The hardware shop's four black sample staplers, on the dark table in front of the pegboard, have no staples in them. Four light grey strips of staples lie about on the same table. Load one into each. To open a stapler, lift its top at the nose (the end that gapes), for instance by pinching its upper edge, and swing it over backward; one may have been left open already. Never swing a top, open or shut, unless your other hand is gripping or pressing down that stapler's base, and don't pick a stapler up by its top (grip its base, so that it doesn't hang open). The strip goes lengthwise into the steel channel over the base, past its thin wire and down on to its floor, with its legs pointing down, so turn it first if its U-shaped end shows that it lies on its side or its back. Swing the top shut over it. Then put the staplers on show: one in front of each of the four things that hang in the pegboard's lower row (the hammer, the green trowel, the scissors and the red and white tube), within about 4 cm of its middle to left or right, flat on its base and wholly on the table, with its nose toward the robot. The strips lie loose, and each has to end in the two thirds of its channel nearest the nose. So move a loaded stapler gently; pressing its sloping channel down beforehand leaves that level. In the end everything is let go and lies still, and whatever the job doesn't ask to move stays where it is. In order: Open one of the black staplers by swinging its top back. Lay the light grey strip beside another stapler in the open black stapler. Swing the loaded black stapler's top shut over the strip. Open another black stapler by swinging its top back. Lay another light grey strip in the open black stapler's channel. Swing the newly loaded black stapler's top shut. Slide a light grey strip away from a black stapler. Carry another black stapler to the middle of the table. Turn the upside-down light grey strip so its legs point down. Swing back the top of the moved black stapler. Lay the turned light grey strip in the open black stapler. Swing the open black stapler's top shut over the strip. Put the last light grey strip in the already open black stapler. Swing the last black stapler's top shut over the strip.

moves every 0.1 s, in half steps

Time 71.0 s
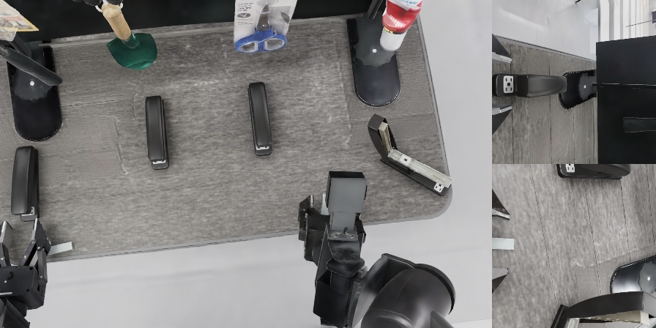C579 R536729278506582557599500490055e587660187 L415728270493542590600500507043e403648160

R501482506496486501508 L501508522
R498494502492476501500 L501506524
R505492509494478499500 L501504524
R501494506494482499500 L501504520
R499494506496484499500 L504506519
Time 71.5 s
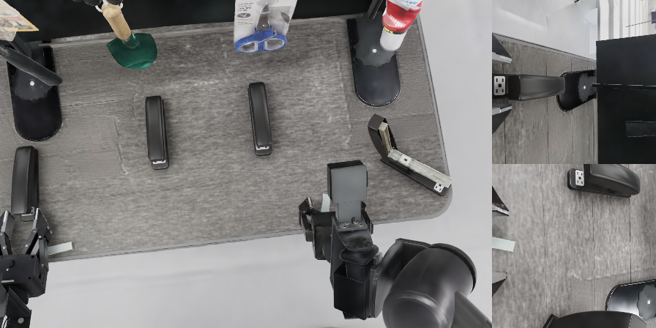C579 R535728278497586551600500507059e592658192 L414730275493542590600500507043e406650163

R499496506496482499500 L504504519
R500498502494482499500 L504504519
R501496504496490499500 L502502514
R501498504492482499500 L503500508500500500460
R500500500488468498500 L503498505500500500460
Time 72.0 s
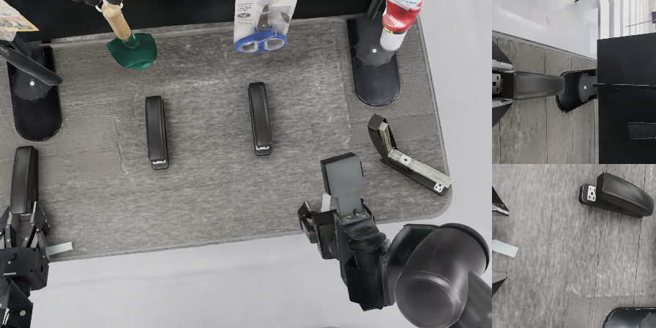C579 R534728277490589545598501521059e595656198 L414732277493542590600500507030e407652165

R505496509489464494500 L503498505500500500470
R505494509489464492500 L503498505500500500472
R503494508491464495500 L503496505500500500472
R503494510491466493500 L503496505500500500472
R505496509489466490500 L502498502
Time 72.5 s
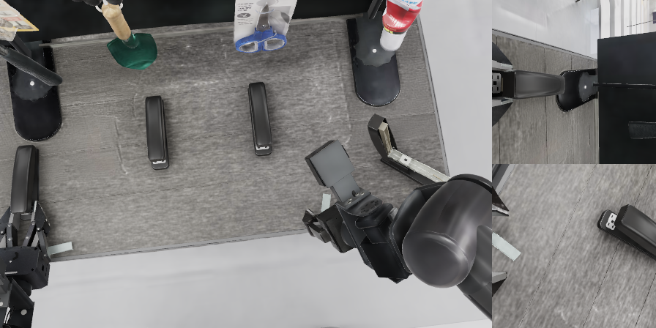C579 R535729277482594529586501551059e599650211 L414732277493543590600500508029e407652166

R501494510491464491500
R505494511493464491500
R503494508491464491500
R505494509492464487500
R502492512494464487500
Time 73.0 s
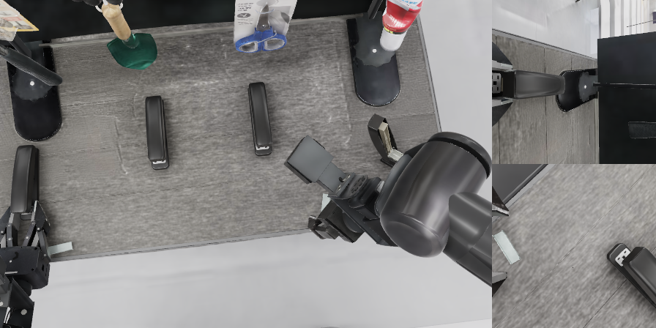C579 R535729276483598512562501578059e598641227 L414732277493543590600500508029e407652166

R501494510496464487500
R501494508496464487500
R501494506496464487500
R499494510496462487500
R497494508498462486500e475456549
